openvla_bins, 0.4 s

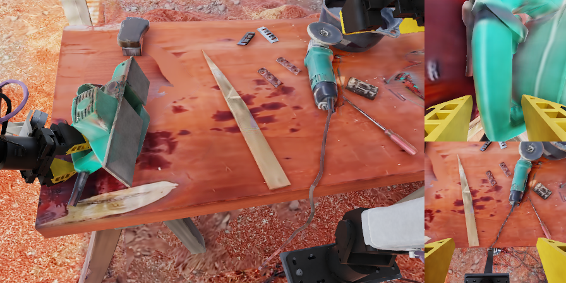R 258 -180 464, -18 11 98, 98 -9 19, 93. L -260 28 583, 60 8 80, 56 -75 -35, 53. Camera 556, 10 -59 -80

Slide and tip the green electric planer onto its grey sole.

128 128 128 128 128 128 255 140 120 121 155 133 118 144
